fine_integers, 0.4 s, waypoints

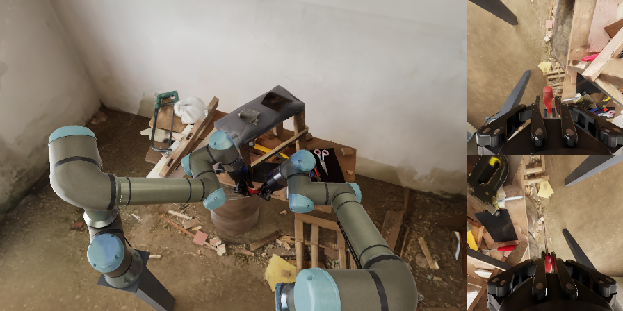R 362 -95 165, 3 41 -91, -100 8 0, 16. L 363 -49 167, -5 -40 -92, 99 -15 1, 37. Camera -223 -98 1231, 57 11 -81, 19 -98 0
36177,-9474,16533,-19016,20621,4047,1619,36252,-4950,16650,21495,18436,-4334,3718

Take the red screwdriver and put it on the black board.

36267,-12833,15654,-18710,20866,3986,27,36115,55,22099,20289,19344,-4189,3707
